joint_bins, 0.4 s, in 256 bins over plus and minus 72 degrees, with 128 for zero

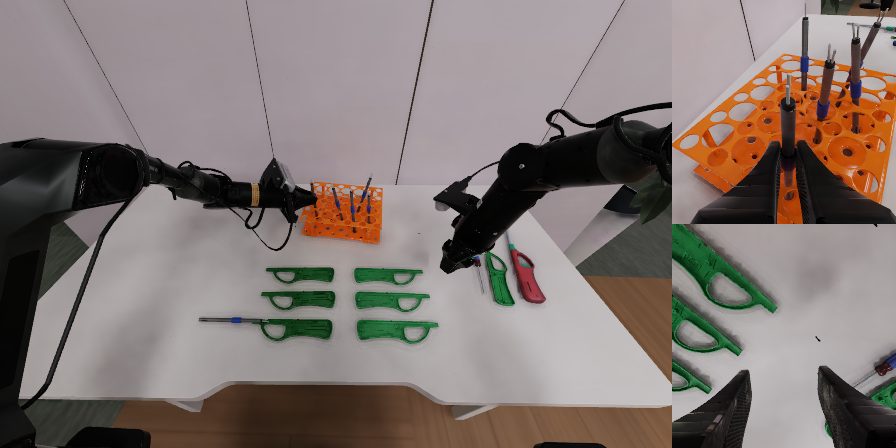R joints 10 100 -58 5 44 -33, 321 -227 91, 9 9 -99, 68 -74 -1, 46. L joints -6 141 -90 82 -55 -42, 513 73 85, 38 -86 -35, -92 -39 -5, 9. Camera 22 2 479, 71 1 -70, 2 -100 1

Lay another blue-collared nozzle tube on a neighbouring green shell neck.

128 128 128 128 128 128 119 128 118 128 135 128 116 0
